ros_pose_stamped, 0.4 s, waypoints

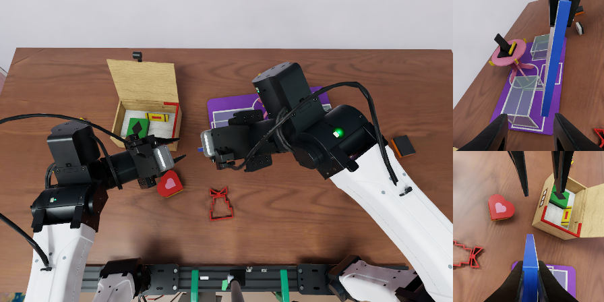R 259 41 306, 14 69 -71, 91 20 37, 9. L 263 133 279, 47 -81 -36, -86 -34 -37, 32. Camera 67 36 793, 35 -1 -94, 0 -100 1
right_pose: {position: {x: 0.2594, y: 0.0408, z: 0.3062}, orientation: {x: -0.529, y: -0.760, z: -0.348, w: 0.148}}
right_gripper: {position: 0.0091}
left_pose: {position: {x: 0.2632, y: 0.1335, z: 0.2785}, orientation: {x: 0.617, y: -0.547, z: 0.537, w: 0.176}}
left_gripper: {position: 0.0322}

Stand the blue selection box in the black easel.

right_pose: {position: {x: 0.2554, y: 0.0486, z: 0.3066}, orientation: {x: -0.496, y: -0.788, z: -0.336, w: 0.144}}
right_gripper: {position: 0.0000}
left_pose: {position: {x: 0.2521, y: 0.1228, z: 0.2623}, orientation: {x: 0.607, y: -0.570, z: 0.525, w: 0.176}}
left_gripper: {position: 0.0330}
